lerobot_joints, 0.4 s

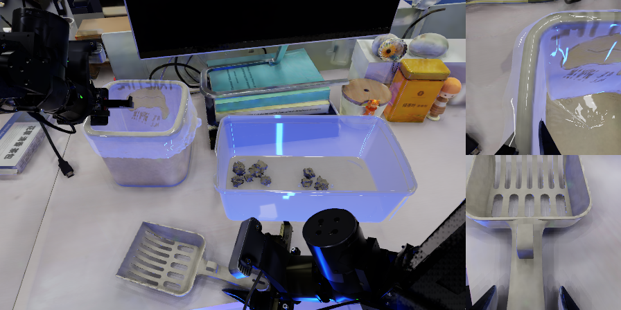R joints 49 105 20 55 -16 -12, 196 9 12, 30 81 -50, 94 -34 1, 38. L joints -11 99 72 -19 -5 -2, 467 231 130, 66 -5 -75, -9 -100 -2, 10. Camera 4 18 473, 70 -4 -71, -8 -100 -2
{"right_j1.pos": 49.4, "right_j2.pos": 105.0, "right_j3.pos": 19.5, "right_j4.pos": 55.2, "right_j5.pos": -16.1, "right_j6.pos": -11.9, "right_grip.pos": 43, "left_j1.pos": -11.1, "left_j2.pos": 98.9, "left_j3.pos": 71.8, "left_j4.pos": -19.1, "left_j5.pos": -4.8, "left_j6.pos": -2.1, "left_grip.pos": 11}

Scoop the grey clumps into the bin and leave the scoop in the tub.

{"right_j1.pos": 49.3, "right_j2.pos": 105.3, "right_j3.pos": 19.6, "right_j4.pos": 55.6, "right_j5.pos": -16.3, "right_j6.pos": -11.9, "right_grip.pos": 0, "left_j1.pos": -20.8, "left_j2.pos": 88.5, "left_j3.pos": 60.2, "left_j4.pos": -18.1, "left_j5.pos": -10.3, "left_j6.pos": -8.5, "left_grip.pos": 0}
